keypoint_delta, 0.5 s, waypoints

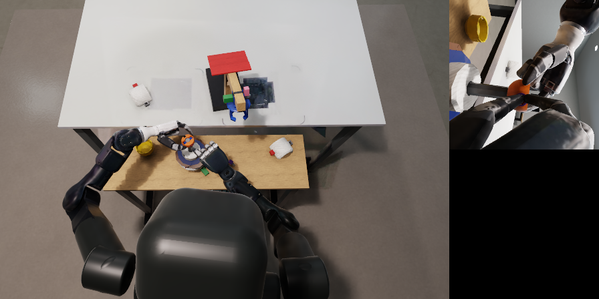R -112 982 400, -78 12 62, -16 -99 -1, 0, tips -1 99 165, 6 127 168, -6 102 117, -26 105 118, -44 107 116. L -127 983 429, 80 52 -31, 37 0 93, 46, tips -6 74 182, -5 140 187, 9 98 122, 27 101 123, 45 104 119. Camera 1085, 0 93 37, 100 0 0

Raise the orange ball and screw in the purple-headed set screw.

R537496470501512500497485499r500500500l500500500 L500500500494500485506500515t500499500
